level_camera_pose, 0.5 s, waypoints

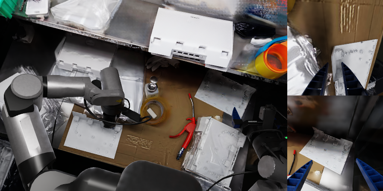R 409 913 194, 1 61 79, 100 0 -1, 102. L -132 1030 161, -9 94 -32, -24 -33 -91, 29. Camera 1062, 0 96 27, 100 0 0
R602728298501561579600500499102 L467758290491594468476467409029

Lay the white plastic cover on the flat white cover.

L467760290491595469476467409000
